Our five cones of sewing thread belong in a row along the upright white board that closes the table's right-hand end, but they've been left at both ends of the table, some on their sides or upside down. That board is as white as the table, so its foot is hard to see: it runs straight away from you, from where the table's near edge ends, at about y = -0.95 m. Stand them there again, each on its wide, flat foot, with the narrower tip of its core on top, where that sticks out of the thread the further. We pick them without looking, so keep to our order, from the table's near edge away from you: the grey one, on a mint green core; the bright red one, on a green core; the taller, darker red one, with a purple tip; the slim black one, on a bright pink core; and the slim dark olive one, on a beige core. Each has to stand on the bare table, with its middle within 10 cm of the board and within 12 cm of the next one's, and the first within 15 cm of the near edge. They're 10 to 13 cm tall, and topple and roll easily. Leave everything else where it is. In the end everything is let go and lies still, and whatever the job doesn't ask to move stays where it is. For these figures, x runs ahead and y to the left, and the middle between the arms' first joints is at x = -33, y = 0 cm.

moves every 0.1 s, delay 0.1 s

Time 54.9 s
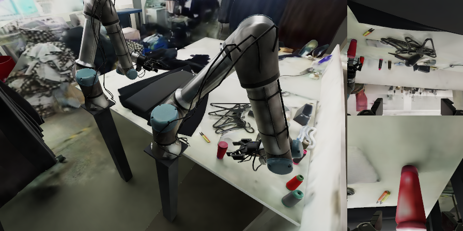C541 R574687393438562548439500421083 L477624521591531471529504596082

R478526516
R484519512
R489512508500500501460
R494507505500500501460
R496504503500500501460
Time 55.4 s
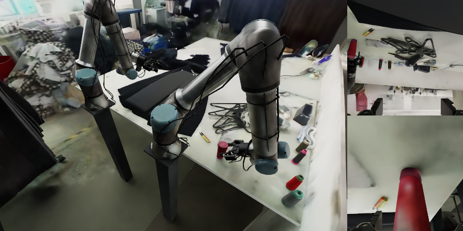C541 R570693396438562548439500421083 L477624521591531471529504596082

R498502502
R498501501500500500460
R498501501500500500460
R498496501500500500460
R498491501500500500460
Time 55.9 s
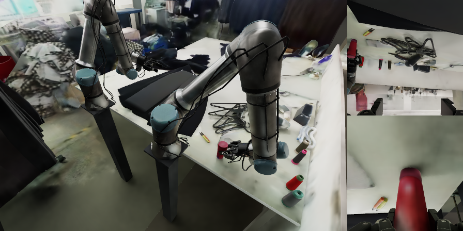C541 R569693396437561548439500421049 L477624521591531471529504596082

R499480500500500500460
R500470500
R500464500
R500460500
R500464500
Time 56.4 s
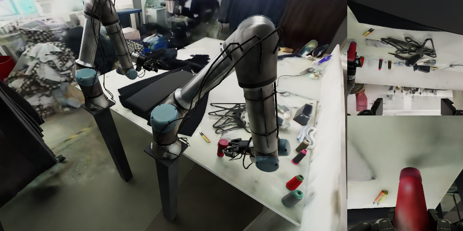C541 R569686397437561548439500421049 L477624521591531471529504596082

R499469500
R499479500
R499487500
R500492500
R500496500
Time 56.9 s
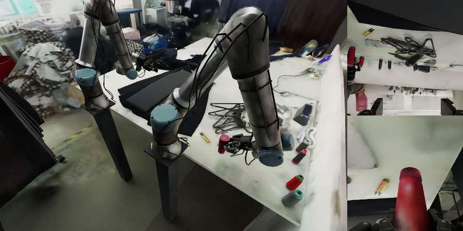C541 R569679397437561548439500421049 L477624521591531471529504596082

R500497500
hold
hold
hold
hold
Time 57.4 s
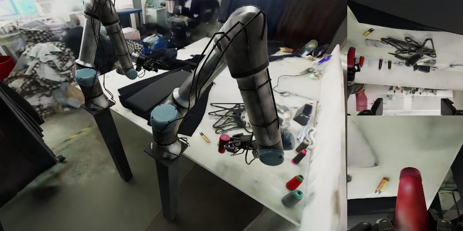C541 R569678397437561548439500421049 L477624521591531471529504596082

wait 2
R500497500
R500493500
R502490498495500495490
R505488497490500491490
R511498493480501480490
R517509490471502471490
R523520486464503464490
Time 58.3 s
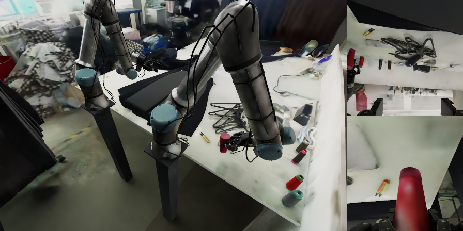C541 R571677395447576538438497421049 L477624521591531471529504596082

R528527483459504459490
R530530482459505457490
R531530482459505456490
R531527482462505457490
R529525483464505459490
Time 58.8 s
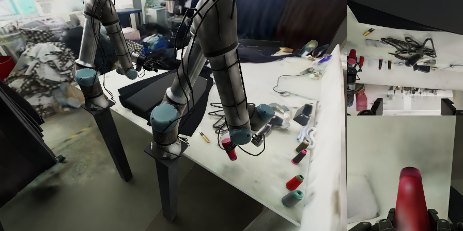C541 R579686391484599505434493425049 L477624521591531471529504596082

R527523484466505460490
R524521485467505461490
R521521487469504462490
R518523489470504463490
R512530492477503472490
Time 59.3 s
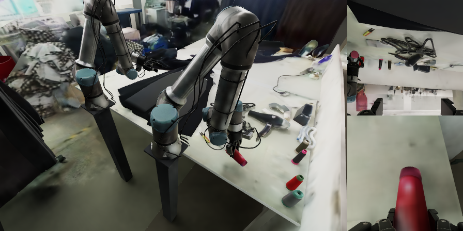C541 R588694386527591468428497431049 L477624521591531471529504596082

R507537495484502480490
R503537497491501488490
R501536498495501493490
R500528499498501496490
R500522499
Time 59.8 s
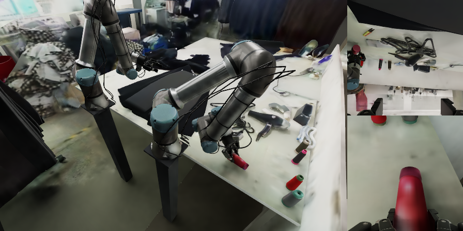C541 R589704385538583459427499432049 L477624521591531471529504596082

R500514500
R500508500
R499505500
R500500500
hold
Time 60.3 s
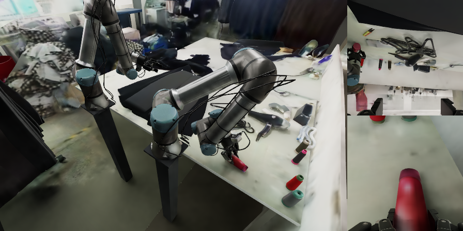C541 R590706384539582458426500432049 L477624521591531471529504596082

R500499500
R500498500
R500497500
R500497499
R500498499
hold
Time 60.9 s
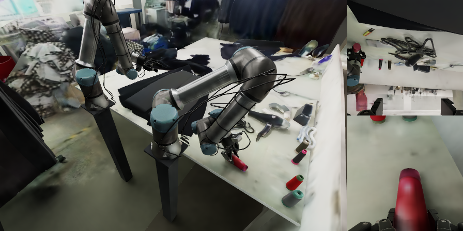C541 R590706385539582458426500432049 L477624521591531471529504596082

hold
hold
R499500499500500500535
R499499500500500499535
R500499500500500499535
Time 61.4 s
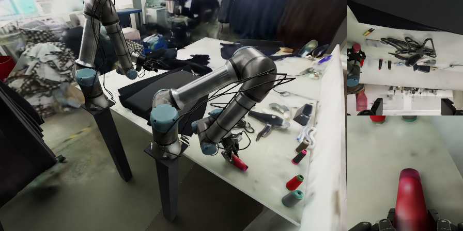C541 R590705384539582458426500432049 L477624521591531471529504596082

R500499500500500499535
R500501500500500500529
R499501500500500500514
hold
hold
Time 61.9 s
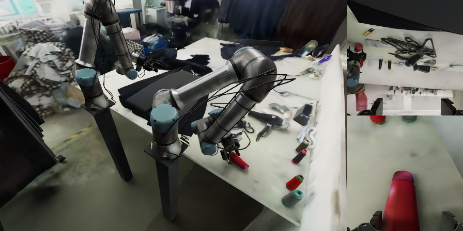C541 R590705384539582458426501432083 L477624521591531471529504596082

R497495503
R495489506
R488472514
R481457522
R483452520507500506500
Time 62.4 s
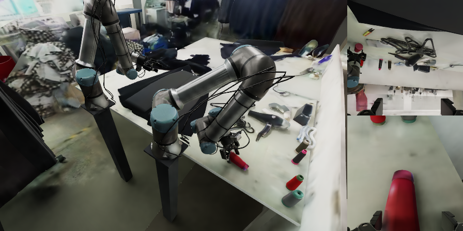C541 R588702386539582458426501432083 L477624521591531471529504596082

R486452515513500512500
R496459504522500520500
R505466493528500525500
R511469485532500529500
R516470480534500530500
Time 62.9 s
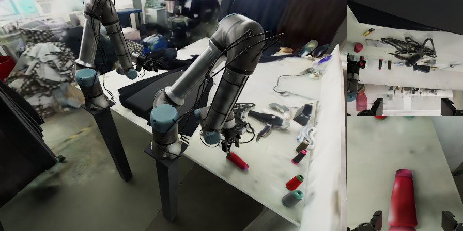C541 R586690388523594474426499432083 L477624521591531471529504596082

R520469477536500531500
R522467475537501532500
R523465473539501533500
R524463472540501534500
R522467474541501535500
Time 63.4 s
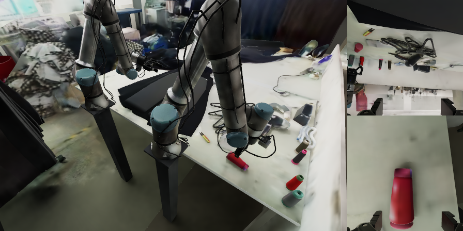C541 R593682380485598515427499432083 L477624521591531471529504596082

R520471476541501535500
R513487484532501527500
R508501491522501518500
R503509497513501510500
R501514500506500505500
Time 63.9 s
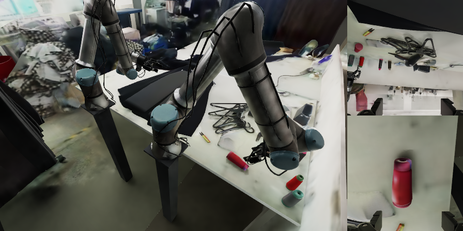C541 R597678376462582542426500432083 L477624521591531471529504596082

R500511501503500502500
R500508501
R500504500
hold
hold
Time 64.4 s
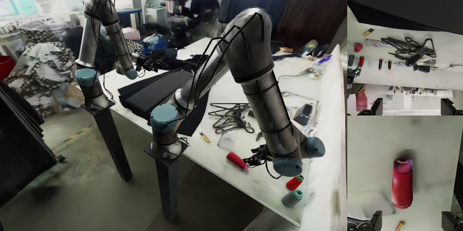C541 R596681376460581544426500432083 L477624521591531471529504596082

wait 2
R503507503
R505514506500502500500
R505534511
R505551515500503501500
R500562517
R494567518
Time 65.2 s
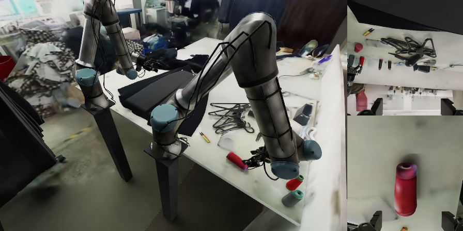C541 R598690379461580545425500434083 L477624521591531471529504596082

R491560516
R490551515
R492538511
R493528509
R496517506500500500460
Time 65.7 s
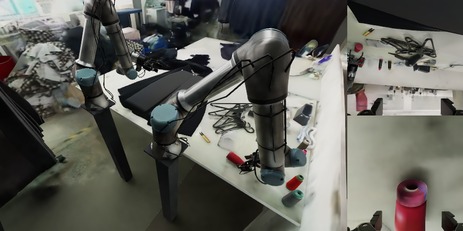C541 R596706383461580545424500435083 L477624521591531471529504596082

R497509504500500500460
R498505502500500500460
R499502502
R499501501500500500460
R499500501500500500460
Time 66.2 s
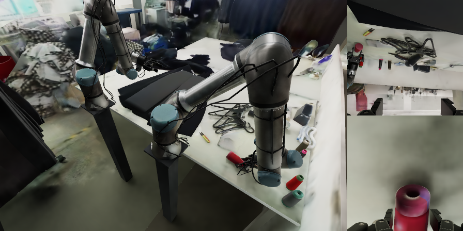C541 R595708383461580545424500435047 L477624521591531471529504596082

R499496501500500500460
R499491501500500500460
R499480501500499500460
R500470501
R500463501
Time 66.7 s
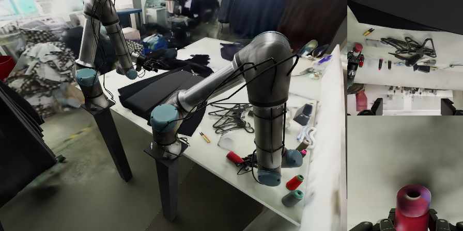C541 R595704384461580545424500434047 L477624521591531471529504596082

R500460501
R500464500
R499469500
R499479500
R499486500
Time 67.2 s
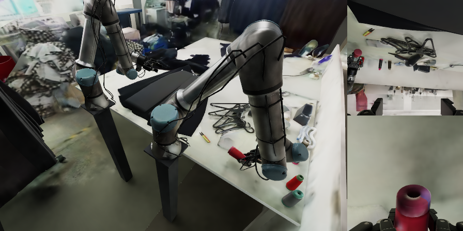C541 R595695384461580545425500434047 L477624521591531471529504596082

R500492500
R500496500
R500497500
hold
hold
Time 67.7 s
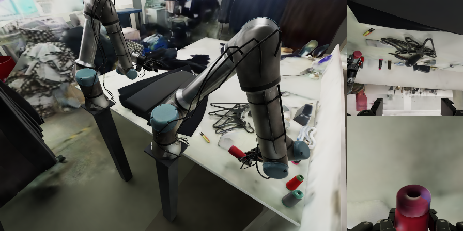C541 R595693384461580545425500434047 L477624521591531471529504596082

hold
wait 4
R500497500
R500493500
R505487499497500498490
R509482498494500495490
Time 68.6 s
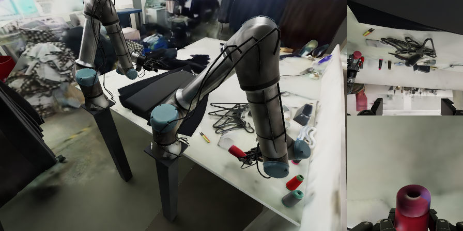C541 R595692384461581544425500434047 L477624521591531471529504596082

R529483492484500485490
R548485487474500475490
R571488481466499467490
R588488477460499461490
R601487474457499459490
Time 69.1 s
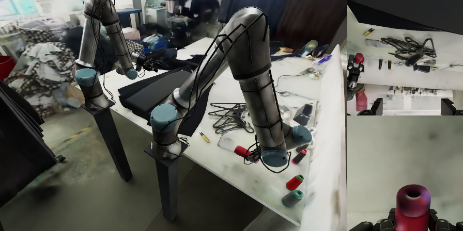C541 R611688379484597519426501433047 L477624521591531471529504596082

R610485472455499457490
R614484472454499457490
R616483472454499456490
R614483473453499456490
R610483474453499456490
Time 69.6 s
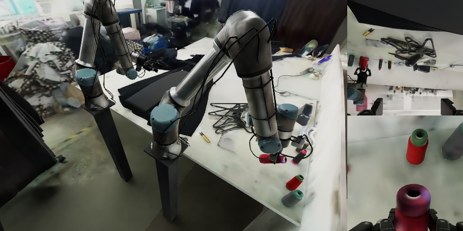C541 R646684370529592472429501430047 L477624521591531471529504596082

R595488477456499459490
R581494481459499462490
R555510487469500472490
R534525492479500481490
R517532496488501489490
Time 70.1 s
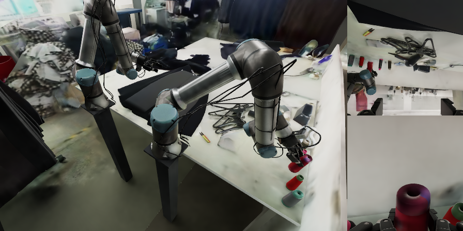C541 R668683365556561444430500429047 L477624521591531471529504596082

R508534498494501494490
R503528499497500497490
R501522499
R500514499
R500509500
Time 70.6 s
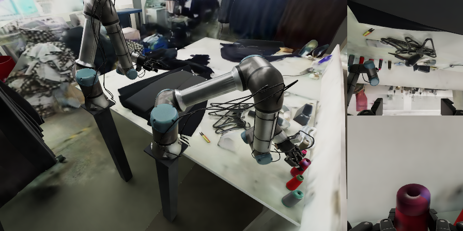C541 R670691365559555441429500429047 L477624521591531471529504596082

R500505500
R500503500
R499502500
R499502500
hold
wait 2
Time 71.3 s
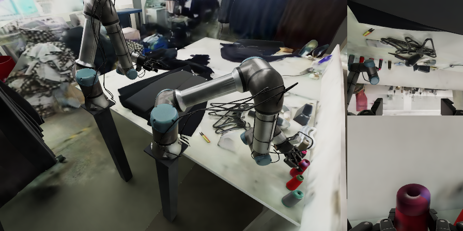C541 R670692365559555441430500429047 L477624521591531471529504596082

hold
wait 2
R500500500500500500520
R500500500500500500520
R500499500500500500520
R500499500500500500520
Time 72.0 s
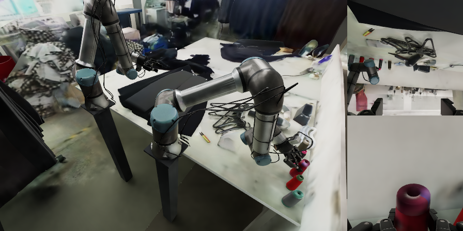C541 R670693365559555441430500429057 L477624521591531471529504596082

R500500500500500500517
hold
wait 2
R497496503
R493493507
R482482519
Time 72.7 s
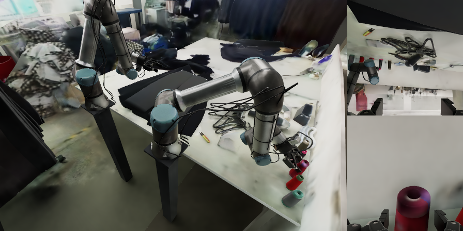C541 R670692365559555441430499429066 L477624521591531471529504596082

R471471530
R459458541
R451448549
R449442550
R449438549
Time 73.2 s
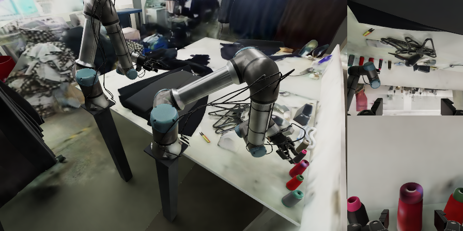C541 R659681376559555441430499429066 L477624521591531471529504596082

R455442542
R461446536
R469457528
R476466521
R484477514
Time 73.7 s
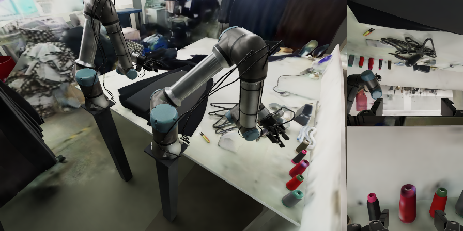C541 R647665388559555441430499429066 L477624521591531471529504596082

R491486508
R495492504
R498496502
R499498501
hold
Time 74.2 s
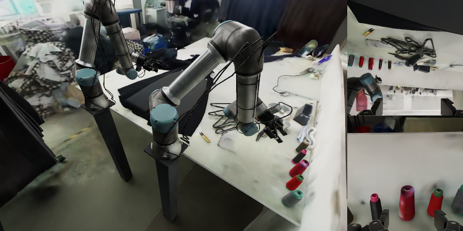C541 R645662389559555441430499429066 L477624521591531471529504596082

hold
hold
hold
hold
hold
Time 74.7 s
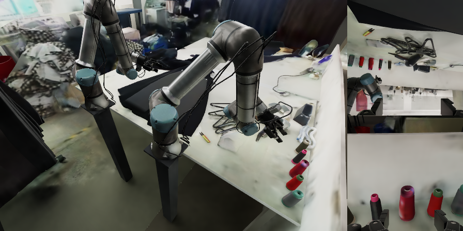C541 R645662389559555441430500429066 L477624521591531471529504596082

hold
hold
hold
hold
hold
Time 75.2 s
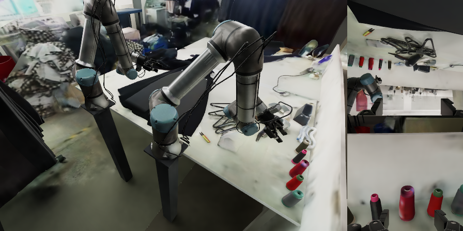C541 R645662389559555441430500429066 L477624521591531471529504596082

hold
hold
hold
hold
hold
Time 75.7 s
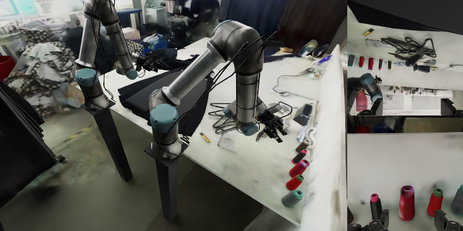C541 R645662389559555441430500429066 L477624521591531471529504596082

done
